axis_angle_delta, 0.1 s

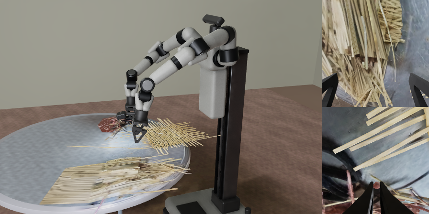R 400 -219 59, 1 -1 -100, 35 94 0, 8. L 507 269 160, 20 -5 -98, -29 -96 -1, 89. Camera 910 1703 847, -32 -88 -34, -94 34 0

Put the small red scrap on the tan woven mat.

right position: -2.3 2.8 -0.1; rotation: 0.39 0.31 0.87 1.8; gripper: 0.5
left position: 0.0 0.0 0.0; rotation: 0.78 -0.59 -0.21 0.1; gripper: 9.0
